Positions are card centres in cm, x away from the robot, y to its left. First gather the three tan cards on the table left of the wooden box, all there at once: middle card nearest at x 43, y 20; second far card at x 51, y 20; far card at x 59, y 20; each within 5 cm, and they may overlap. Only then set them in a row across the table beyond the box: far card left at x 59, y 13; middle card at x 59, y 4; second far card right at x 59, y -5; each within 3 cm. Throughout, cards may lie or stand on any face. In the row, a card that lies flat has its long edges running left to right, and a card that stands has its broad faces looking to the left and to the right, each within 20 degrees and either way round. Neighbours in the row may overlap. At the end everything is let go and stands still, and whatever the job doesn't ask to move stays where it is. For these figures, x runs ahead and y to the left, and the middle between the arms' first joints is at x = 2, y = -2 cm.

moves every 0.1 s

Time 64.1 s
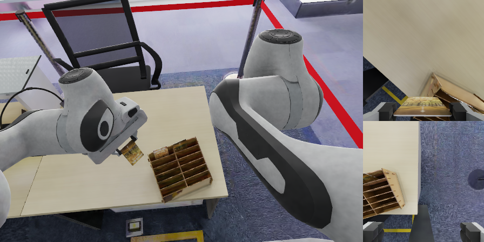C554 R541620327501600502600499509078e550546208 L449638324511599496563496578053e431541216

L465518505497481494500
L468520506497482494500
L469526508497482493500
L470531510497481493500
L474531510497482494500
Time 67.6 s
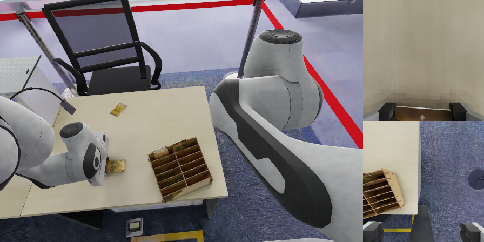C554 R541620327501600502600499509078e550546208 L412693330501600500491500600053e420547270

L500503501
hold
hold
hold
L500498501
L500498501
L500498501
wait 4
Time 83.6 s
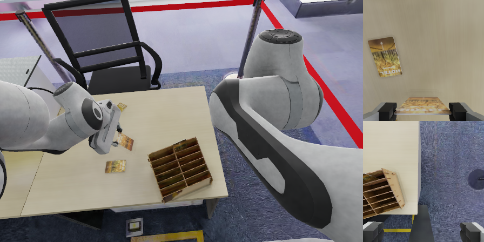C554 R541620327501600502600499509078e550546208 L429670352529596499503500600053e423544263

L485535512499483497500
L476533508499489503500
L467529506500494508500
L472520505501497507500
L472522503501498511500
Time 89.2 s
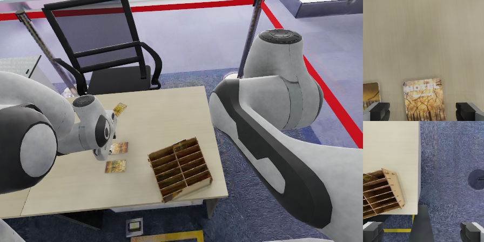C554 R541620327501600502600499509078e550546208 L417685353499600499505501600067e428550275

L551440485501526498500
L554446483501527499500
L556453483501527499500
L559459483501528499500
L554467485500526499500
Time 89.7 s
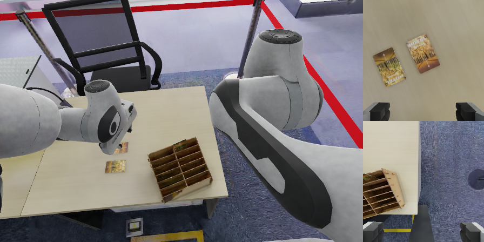C554 R541620327501600502600499509078e550546208 L439665348499600500536501593067e427542257

L549473487500523499500
L543477489500521499500
L541480491500520499500
L542482492500520499500
L543482493500520499500
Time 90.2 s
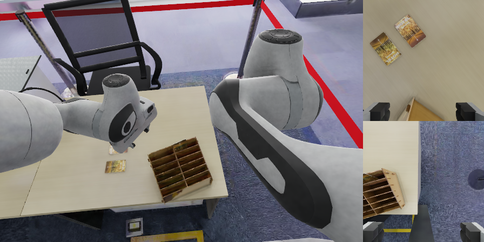C554 R541620327501600502600499509078e550546208 L454657343500600499555501584067e427540249

L545482494500521499500
L546483495500521499500
L547483496500520499500
L547485496500520499500
L548487496500520499500
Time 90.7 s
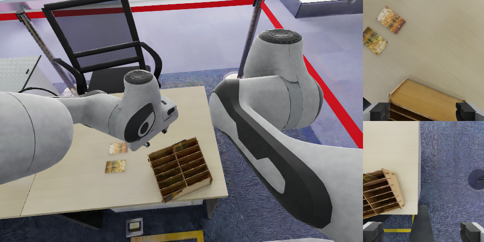C554 R541620327501600502600499509078e550546208 L473651339499600500574500567067e429540246

L546489496500519499500
L535492499500515499500
L531496500499513499500
L526499502499512499500
L525502503499511499500
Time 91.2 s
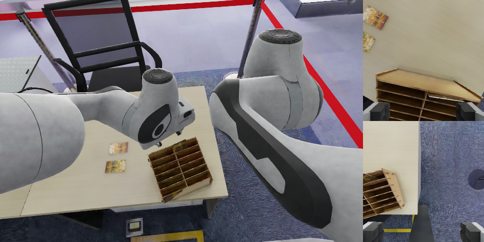C554 R541620327501600502600499509078e550546208 L483647336500600501583500556067e430540245

L524504503499510499500
L523505504498509499500
L521505505498508499500
L519505505498508499500
L518505506498507499500
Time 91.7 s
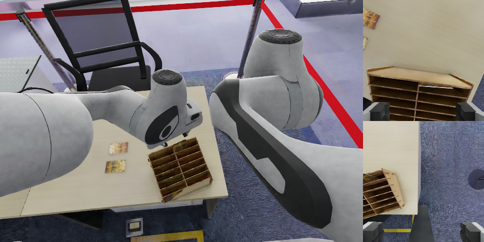C554 R541620327501600502600499509078e550546208 L489647334499600501587500549067e432540246

L518505505499507499500
L518505505499507499500
L515504505499506499500
L512504506499505499500
L510504507499504499500
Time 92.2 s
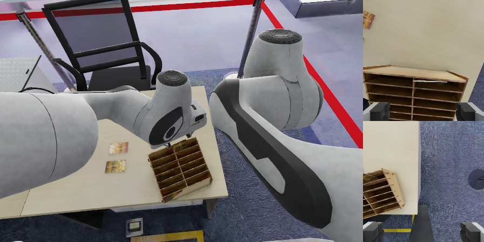C554 R541620327501600502600499509078e550546208 L492647334499600501589500546067e432540247

L509505507498503499500
L509505507498503499500
L508505506498503499500
L506504505
L503502503
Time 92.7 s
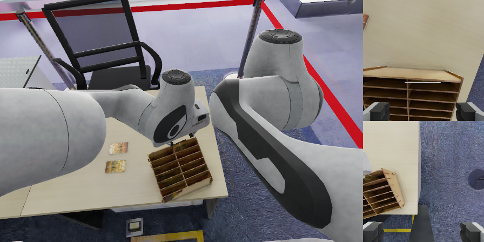C554 R541620327501600502600499509078e550546208 L494648335500600500590500543067e434541249

hold
L498498500
L497498499
L498498498
L499498498
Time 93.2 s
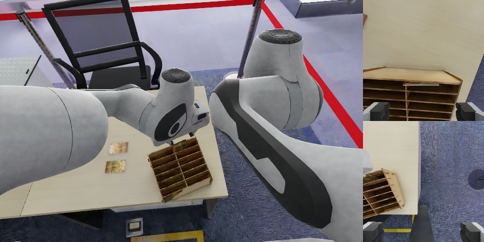C554 R541620327501600502600499509078e550546208 L494649336500600499590500543067e435541250

L499498498
L499498498
L498498498
L498498498
L498498498
L499499498
L499500498
L499501498
L499501498
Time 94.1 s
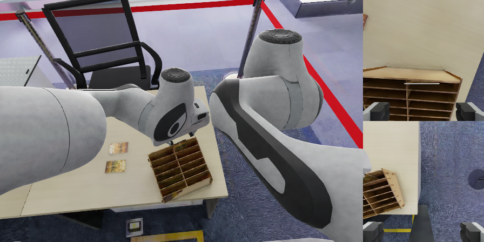C554 R541620327501600502600499509078e550546208 L494648336500600499590500543067e434541249

hold
hold
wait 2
L498509505
L496516509
L495520512
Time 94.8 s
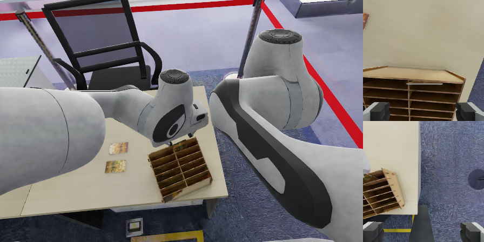C554 R541620327501600502600499509078e550546208 L493649336500600499590500544067e434541250

L496521514
L499522512
L501521510
L502518509
L502517508
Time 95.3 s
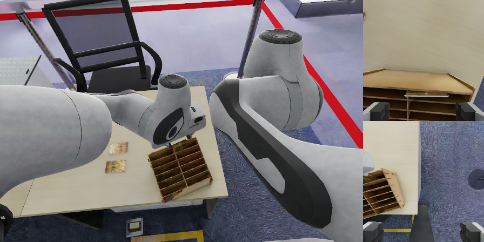C554 R541620327501600502600499509078e550546208 L492654337500600499590500544067e436542252

L502516507
L502515507
L502515507
L502513507
L502512507
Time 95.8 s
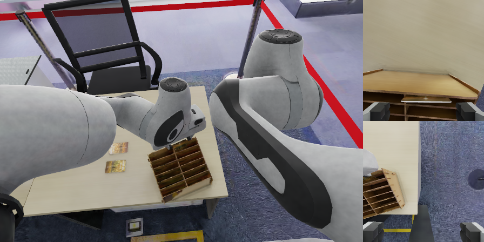C554 R541620327501600502600499509078e550546208 L492657337500600499590500544067e437542254

L501510507
L501509507
L501508507
L501507507
L501507507
L501507507
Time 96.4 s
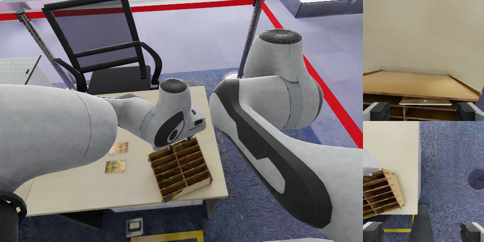C554 R541620327501600502600499509078e550546208 L492658337500600499590500544067e437543255

L501507506
L501505505
L501502504
L502499503
L502498502
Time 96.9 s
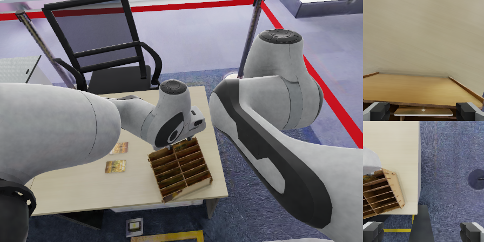C554 R541620327501600502600499509078e550546208 L492660339501600499590500543067e438543256

L501498501
hold
hold
hold
L500500499500499501495
L500500499500499501495
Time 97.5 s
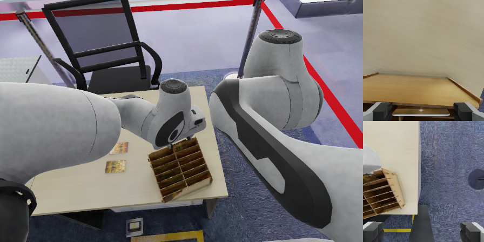C554 R541620327501600502600499509078e550546208 L492660339501600500590499543062e438543257

L500500499500499501494
L500500499500499501494
L500500499500499501495
L500500499500499501494
L500500499500499500495
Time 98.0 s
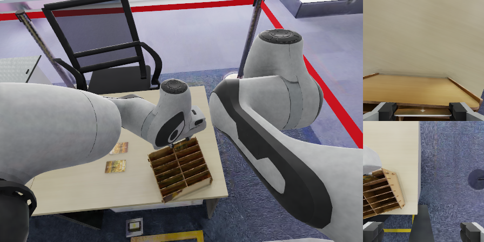C554 R541620327501600502600499509078e550546208 L492660339500600500590500543053e438543257

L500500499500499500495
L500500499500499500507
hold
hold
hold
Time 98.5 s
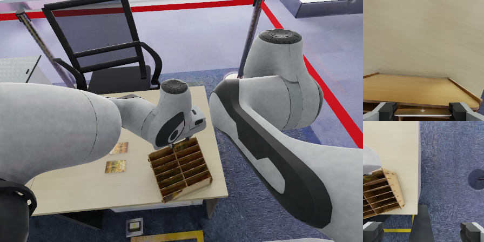C554 R541620327501600502600499509078e550546208 L492660339500600500590500544053e438543256

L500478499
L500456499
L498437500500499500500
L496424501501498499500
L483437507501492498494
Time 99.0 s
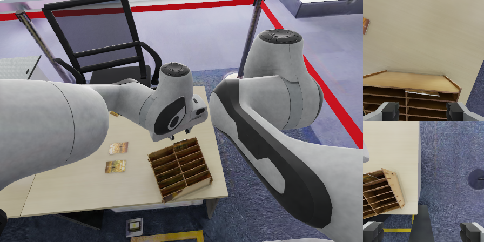C554 R541620327501600502600499509078e550546208 L492645340499600499589501545045e435541251

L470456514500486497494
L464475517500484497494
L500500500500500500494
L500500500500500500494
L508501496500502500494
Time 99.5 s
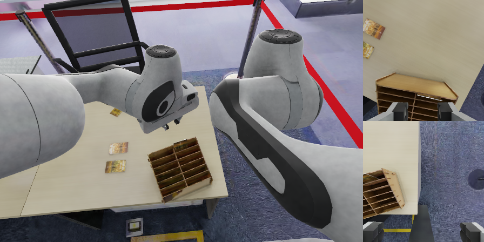C554 R541620327501600502600499509078e550546208 L487637343500600500584500554028e431540247

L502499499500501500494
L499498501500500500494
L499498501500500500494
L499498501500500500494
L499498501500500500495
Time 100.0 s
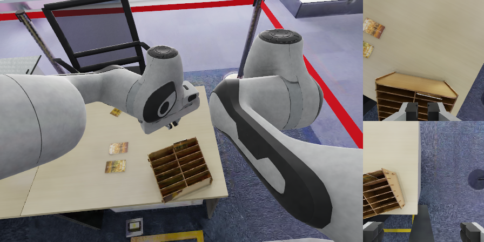C554 R541620327501600502600499509078e550546208 L487637343500600500584501554009e431540247

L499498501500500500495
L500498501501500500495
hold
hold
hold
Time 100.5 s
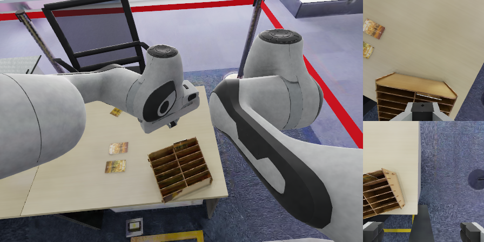C554 R541620327501600502600499509078e550546208 L487637343499600500584500553000e431540247

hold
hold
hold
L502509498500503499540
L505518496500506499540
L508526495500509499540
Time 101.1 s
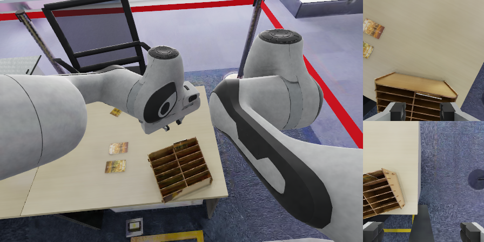C554 R541620327501600502600499509078e550546208 L488638343499600500585501552041e432540248

L510533494500512499534
L510536494500513499521
L511537495500513499507
L510535495500512499500
L510531496500511499500
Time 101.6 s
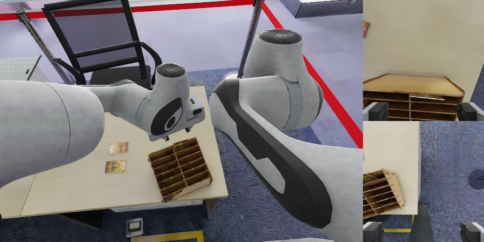C554 R541620327501600502600499509078e550546208 L491648340499600500590501543069e434541251

L508526496500510499500
L506522498500508499500
L504519499501506499500
L503517500501504499500
L502516500501504499500
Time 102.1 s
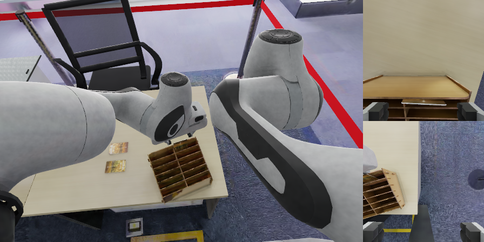C554 R541620327501600502600499509078e550546208 L492655340500600500593501537069e437543255

L502516499500504499500
L502515499500504499500
L502514499500503499500
L502512499501503499500
L502511499501503499500
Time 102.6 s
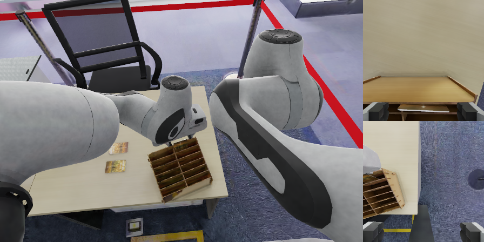C554 R541620327501600502600499509078e550546208 L492658340500600499593501537069e438543256

L502509499501503499500
L501508499501503499500
L501507499500503499500
L501506499500503499500
L501506499500503499500
L501506499500503499500
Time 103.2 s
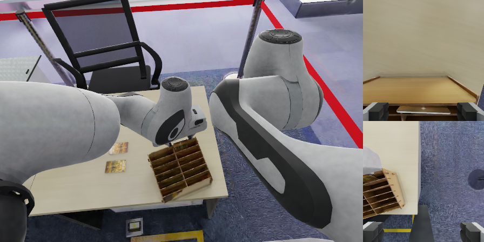C554 R541620327501600502600499509078e550546208 L492659340500600500593500536069e438543256

L502506499
L501504500
L501502500
hold
hold
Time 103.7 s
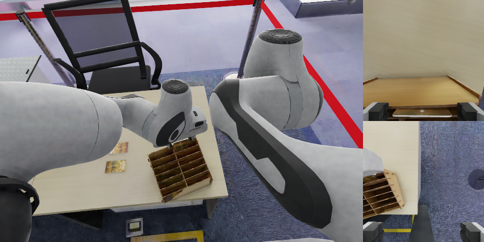C554 R541620327501600502600499509078e550546208 L493660339500600500594500534069e438544257

hold
hold
hold
hold
L500499500500500500495
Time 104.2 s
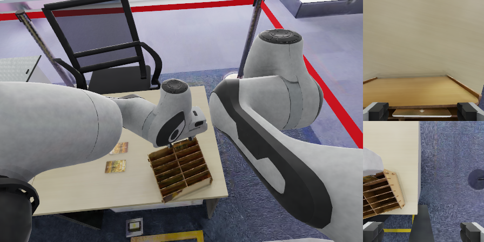C554 R541620327501600502600499509078e550546208 L493660339501600499594500534069e438544257

L500499500500500500495
L500499500500500500494
L500499500500500500494
L500499500500500500495
L500499500500500500494
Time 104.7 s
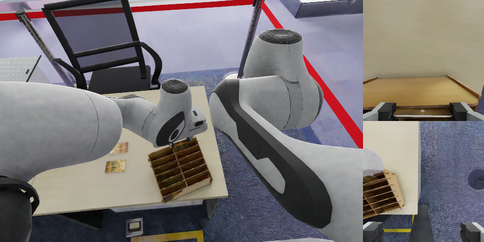C554 R541620327501600502600499509078e550546208 L493660339501600500594500534054e438544257

L500499500500500500495
L500499500500500500495
L500499500500500500507
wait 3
L500493500
L499487501
L499476501
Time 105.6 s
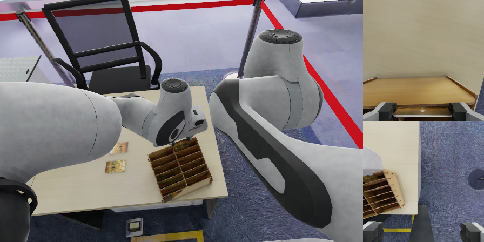C554 R541620327501600502600499509078e550546208 L493659340501600500594499534053e438543256

L498466500
L497457500
L496451499
L495448499
L495448499
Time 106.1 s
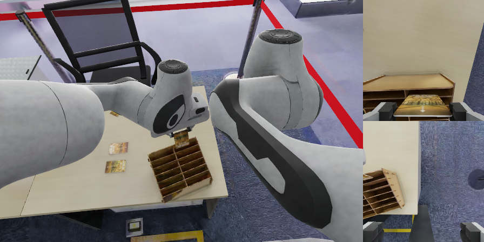C554 R541620327501600502600499509078e550546208 L493643341501600501594498534053e434541250

L495464499
L495480499
L495495499
L495502500
L496503501
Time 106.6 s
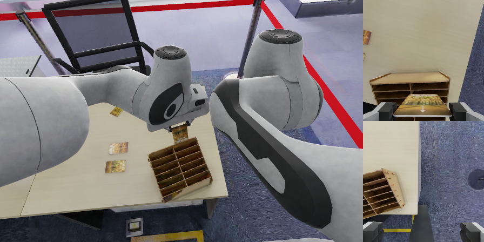C554 R541620327501600502600499509078e550546208 L493635340501600500594499534053e432540246

L498503502
L500502502
L501502501
L502501501
L502500501
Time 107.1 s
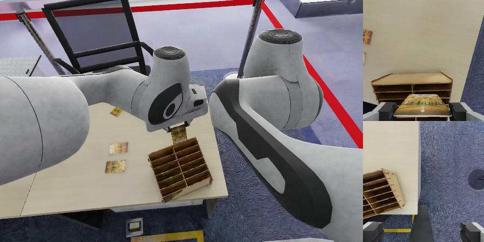C554 R541620327501600502600499509078e550546208 L492636340501600499594500534053e432540247

L502499501
L502499501
hold
hold
hold
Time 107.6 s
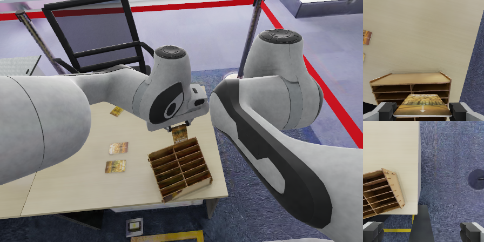C554 R541620327501600502600499509078e550546208 L492636340501600500594500534053e432540247

hold
L487501508500493499500
L475501516499486498500
L472502518499484498500
L468506521499481498500
L467511522499479498500
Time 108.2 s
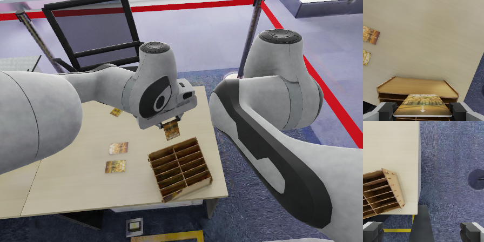C554 R541620327501600502600499509078e550546208 L483637346503600498588499547053e431540248

L473512520499481498500
L473515522499479497500
L472517524500478497500
L475516522500480497500
L473518523500479498500
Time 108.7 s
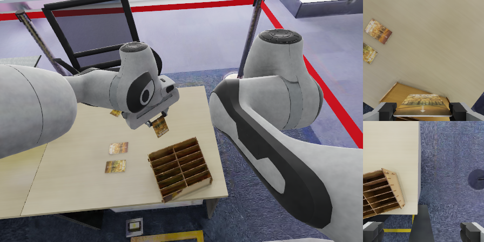C554 R541620327501600502600499509078e550546208 L472642353507600496575498566053e431541253

L472519524500478497500
L476517522500480498500
L473519523500479498500
L472521525500478498500
L475519522500480498500
